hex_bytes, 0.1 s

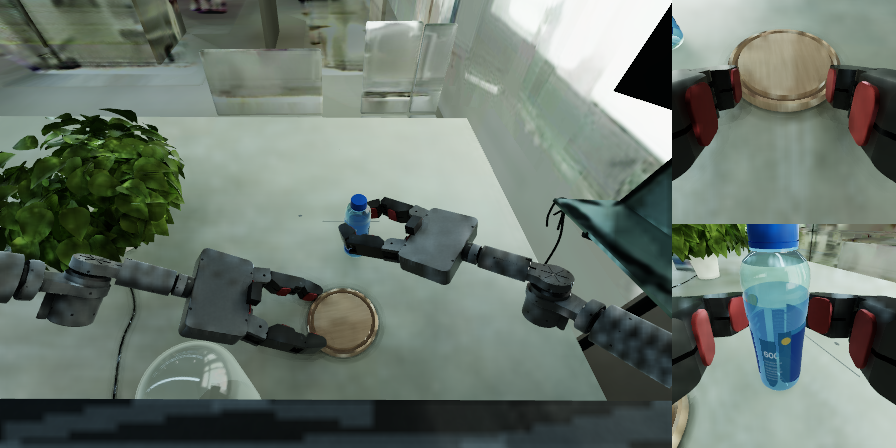R 54 626 569, -77 26 58, 59 -1 80, 42. L -47 714 332, 82 58 5, 6 1 -100, 106. Base. Head 0 49. Camera 747, 0 75 66, 100 0 0

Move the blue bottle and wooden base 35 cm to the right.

8287C17CE81B7F1800B3087380B8AD800800800000800800800800800
